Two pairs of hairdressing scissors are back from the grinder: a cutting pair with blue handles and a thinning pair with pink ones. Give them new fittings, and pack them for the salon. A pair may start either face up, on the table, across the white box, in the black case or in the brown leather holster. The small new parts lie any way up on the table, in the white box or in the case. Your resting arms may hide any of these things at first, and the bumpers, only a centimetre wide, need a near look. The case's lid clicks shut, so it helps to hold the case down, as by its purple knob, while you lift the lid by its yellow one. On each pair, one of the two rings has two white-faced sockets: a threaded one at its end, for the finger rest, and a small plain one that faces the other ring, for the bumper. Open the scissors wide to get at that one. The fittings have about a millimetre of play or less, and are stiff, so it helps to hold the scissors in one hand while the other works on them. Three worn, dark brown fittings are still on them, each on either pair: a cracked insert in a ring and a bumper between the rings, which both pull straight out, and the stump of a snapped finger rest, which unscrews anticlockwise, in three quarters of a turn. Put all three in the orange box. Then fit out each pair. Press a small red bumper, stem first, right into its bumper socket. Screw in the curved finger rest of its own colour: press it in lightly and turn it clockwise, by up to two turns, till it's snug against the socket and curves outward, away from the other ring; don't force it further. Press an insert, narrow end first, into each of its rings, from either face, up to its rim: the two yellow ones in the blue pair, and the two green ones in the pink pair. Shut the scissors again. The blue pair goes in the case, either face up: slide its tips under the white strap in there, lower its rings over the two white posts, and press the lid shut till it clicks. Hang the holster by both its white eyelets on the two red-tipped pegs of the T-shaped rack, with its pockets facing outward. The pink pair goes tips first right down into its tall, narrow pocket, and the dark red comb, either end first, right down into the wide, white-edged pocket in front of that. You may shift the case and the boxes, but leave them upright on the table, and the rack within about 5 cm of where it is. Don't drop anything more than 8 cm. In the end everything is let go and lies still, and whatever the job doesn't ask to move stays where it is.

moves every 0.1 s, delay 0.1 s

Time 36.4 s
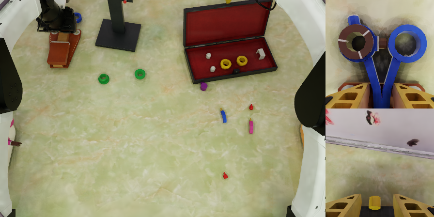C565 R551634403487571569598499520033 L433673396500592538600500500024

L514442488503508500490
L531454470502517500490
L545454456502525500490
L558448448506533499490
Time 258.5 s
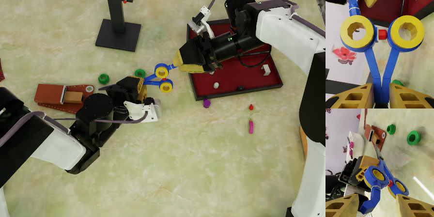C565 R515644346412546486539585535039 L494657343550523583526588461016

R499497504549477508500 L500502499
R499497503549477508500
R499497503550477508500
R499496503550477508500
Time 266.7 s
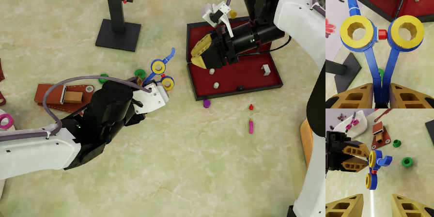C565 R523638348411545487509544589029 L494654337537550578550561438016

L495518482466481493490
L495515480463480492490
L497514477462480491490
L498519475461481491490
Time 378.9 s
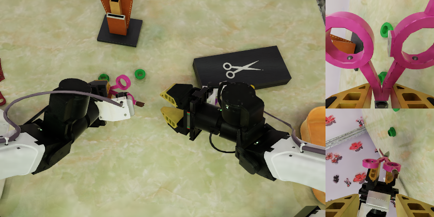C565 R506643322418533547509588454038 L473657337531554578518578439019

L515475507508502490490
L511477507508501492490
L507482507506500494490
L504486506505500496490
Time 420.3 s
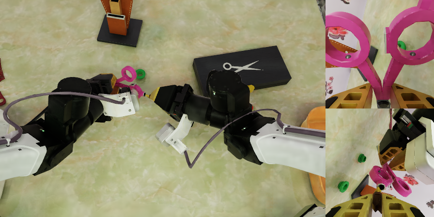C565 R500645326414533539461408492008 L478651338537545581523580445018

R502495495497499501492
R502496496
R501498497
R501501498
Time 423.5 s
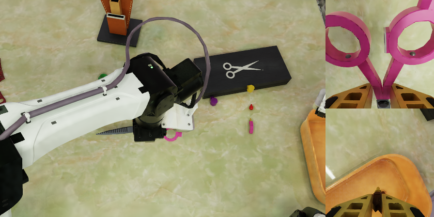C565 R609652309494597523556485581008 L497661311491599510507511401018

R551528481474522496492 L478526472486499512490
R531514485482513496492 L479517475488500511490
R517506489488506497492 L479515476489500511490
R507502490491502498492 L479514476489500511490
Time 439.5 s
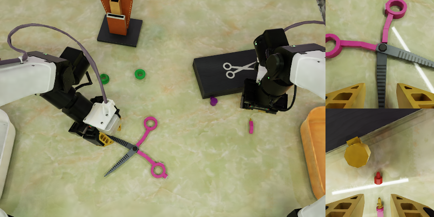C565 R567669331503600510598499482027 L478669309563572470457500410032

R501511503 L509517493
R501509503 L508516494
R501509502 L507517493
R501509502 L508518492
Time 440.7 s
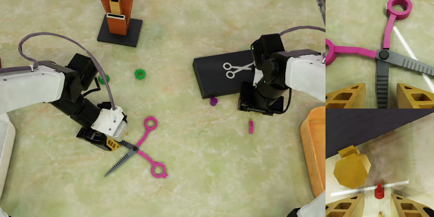C565 R567674332503599510599499483027 L482673307563572471457501410032

L500503500
hold
hold
hold
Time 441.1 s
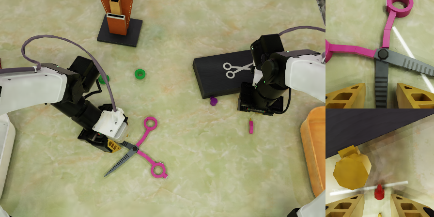C565 R567674332503599510599499484027 L482674307563572470457500409032

hold
R500499500500500500473 L500500499499500500469
R500499500500500500473 L500500499499500500469
R500499500500500500489 L500501499499500500488
R500499500500500500492 L499500499500500500490
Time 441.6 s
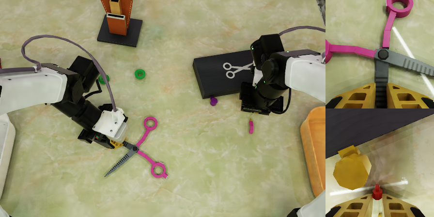C565 R567674332503599510599499484008 L482674307563572470458500409012

R500499500500500500492 L499500499500500500490
R500499500500500500492 L500500499500500500490
L499500499
L499500500
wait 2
R499476498
R498452496
R492462496500491500492
R485479496501483500492
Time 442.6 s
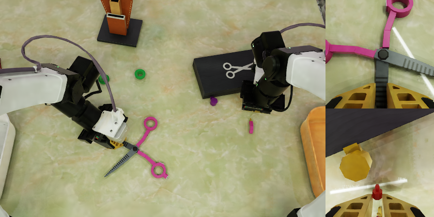C565 R567670333503599510599499485009 L482674307563572470458500409012

R476497488498470499492
R466502484495459498492
R460502482495449498492
R458502481494444498492
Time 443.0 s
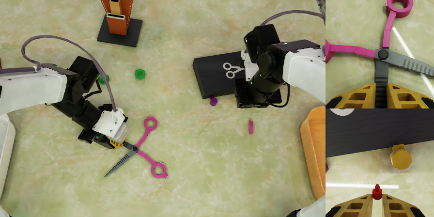C565 R560667332501599512599497513008 L482674307563572470458500409012

R458501480494442499492
R458501479493442499492
R458499480494442500492
R456497480495441501492
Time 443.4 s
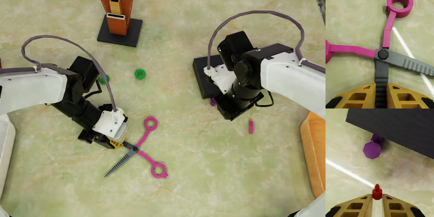C565 R549668327500600509577494563009 L482674307563572470458500409012

R457497477495441502492
R457497475494441502492
R458497473494441502492
R459497471494441502492
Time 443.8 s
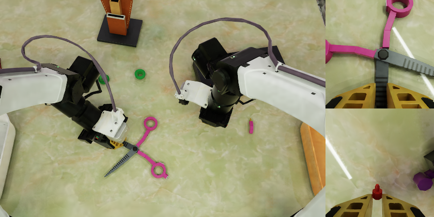C565 R537668322498600506530495595009 L482674307563572470458500409012

R461497468493441502492
R462497467493441502492
R463498465493440503492
R464498462493440503492
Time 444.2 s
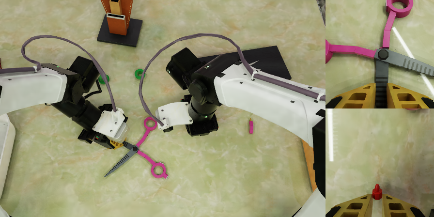C565 R525668316496600503473496596009 L482674307563572470458500409012

R466497460492441503492
R468497460492443503492
R474497464492451502492
R480497468493459502492
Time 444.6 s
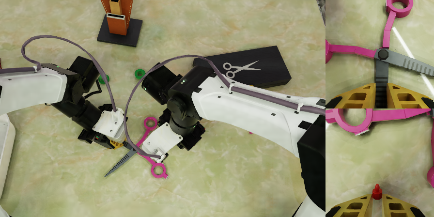C565 R514668306495600498421498562009 L482674307563572470458500409012

R488497476493474501492
R494497482493485501492
R497497486493492500492
R498497486493495500492
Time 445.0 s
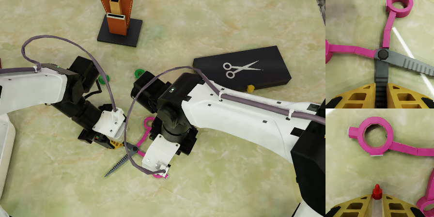C565 R512668304495600497411497545009 L482674307563572470458500409012

R498497486493497500492
R498497486493498500492
R498498488494498500492
R499499490496499500492
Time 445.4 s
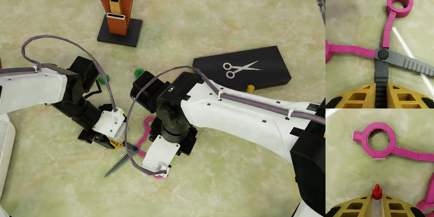C565 R511668302495600494410498543009 L482674307563572470458500409012

R500500494
R501500497
hold
hold
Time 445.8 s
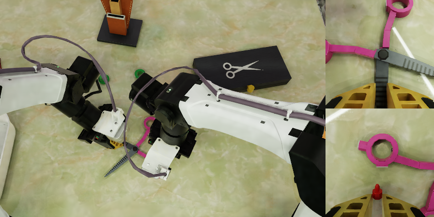C565 R511668300495599490409500542009 L482674307563572470458500409012

hold
R499505501499500500492
R498510501497500501492
R497513501497500501492
R496513502497500502492
R495511504498500503492
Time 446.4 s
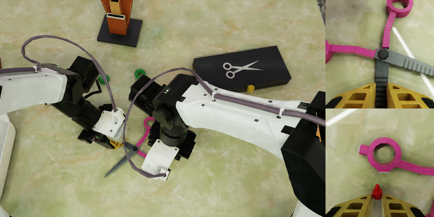C565 R511670299497599487409502541009 L482674307563572470458500409012

R494510504499500504492
R493510503501500504492
R493511503502500504492
R495510503502501503492
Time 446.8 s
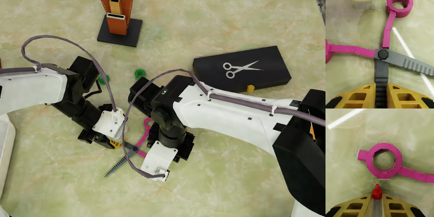C565 R510672298496599485409502541009 L482674307563572470458500409012

R497509503
R496508503
R497507503
R497507503
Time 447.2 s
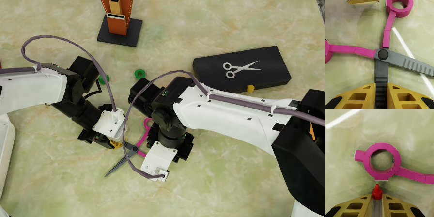C565 R510672298495599485409502541009 L482674307563572470458500409012

R497507502
R498506502
R498504502
R498501502
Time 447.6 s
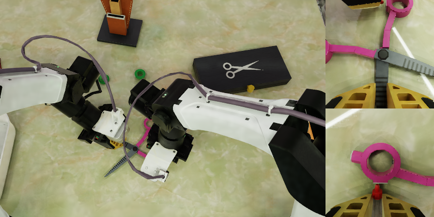C565 R510674299494599486409501541009 L482674307563572470458500409012

hold
hold
hold
hold
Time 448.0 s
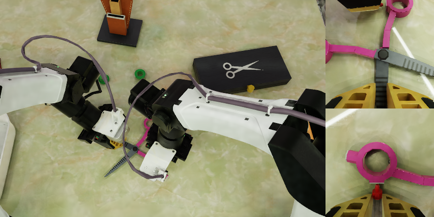C565 R509674299493599486409500541009 L482674307563572470458500409012

R500500498
R500501497
R498501494
R497500491
R495500490
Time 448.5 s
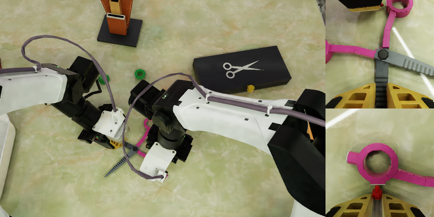C565 R509674299493599486409500542009 L482674307563572470458500409012

R495500488
R495500489
R497500491
R497500492
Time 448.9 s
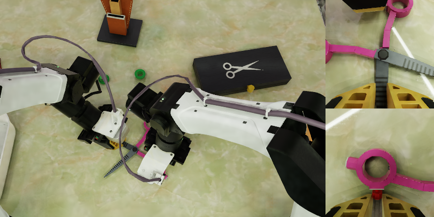C565 R509674297494599486410500543009 L482674307563572470457500410012

R497500492
R498500493
R498500493
R498500493
R498500493
R498500493
R498500493
R498500493
R498500493
R498499493
R498500493
R499500496
R500500500500500500492
R500500499500500500514
R500500499500500500514
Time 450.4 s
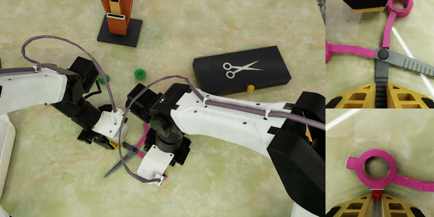C565 R508674297494599486410500544009 L482674307563572470457500410012

R500500499500499500511
hold
hold
hold
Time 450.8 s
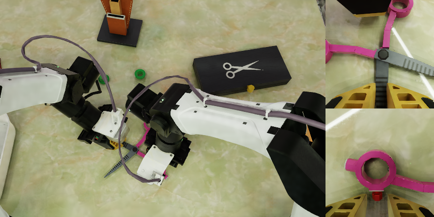C565 R509674297494599486410500544021 L482674307563571470458499409012

R500478500
R501457501
R500455500500505502505
R500458499500511504505
R503465494498519505511
R503469494497526505509
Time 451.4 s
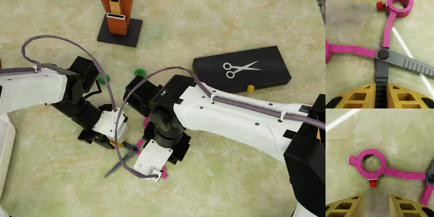C565 R507667297490599487412498548027 L482674307563572470458499409012

R503473492496533507511
R502477491495539509507
R499480494496543511509
R492482500498546514506
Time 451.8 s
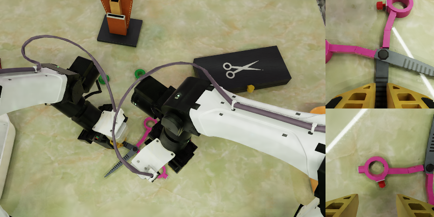C565 R509662293482597486433498574042 L482674307563572470458499409012

R488484503499547515507
R486485504500547516505
R484486506500546516507
R483486506501545517505
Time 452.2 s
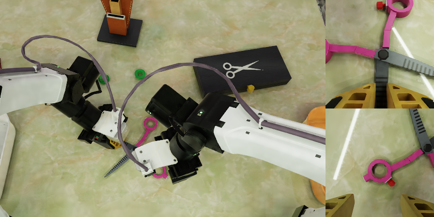C565 R510662290470595494472498596051 L482674307563572470458499409012

R482488508502544516509
R483490510503544516507
R484493514505541515509
R485496516506538514506
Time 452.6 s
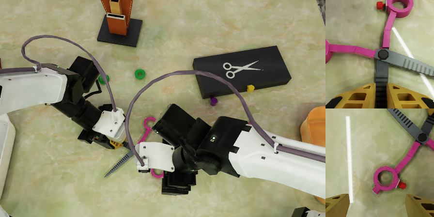C565 R508664286463593501505501600061 L482674307563572470458499409012

R485502518507533513500
R485506519507530513500
R485499520508522512500
R485492521509515510500
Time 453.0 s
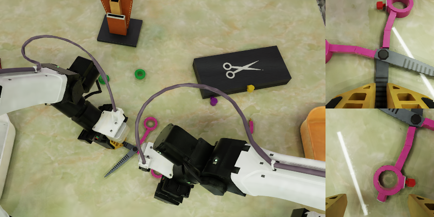C565 R508670285461591510532503595065 L482674307563572470458499409012

R485487521509509508500
R488488518509506506500
R490489516508505505500
R491490515508504504500
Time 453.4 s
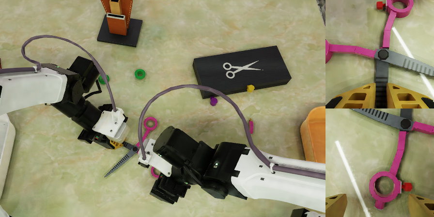C565 R506670287458590515539503592065 L482674307563572470458499409012

R493491513507503504500
R495492509505502503500
R496494506503501502500
R497495503
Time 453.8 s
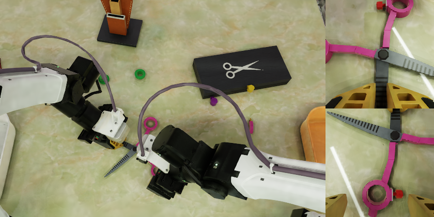C565 R505669290456588521542499591065 L482674307563572470458500409012

R498496501
R498496500
R498496500
R498496500
R498496500
R498496500
R498496500
R498497500
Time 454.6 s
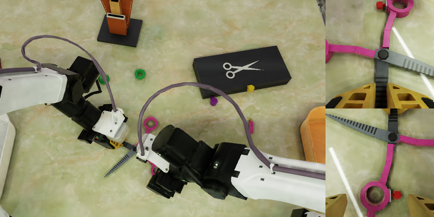C565 R505668290456587522542499591065 L482674307563572470458500409012

R499498500
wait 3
R501505500
R501509500
R501512501
R501515501
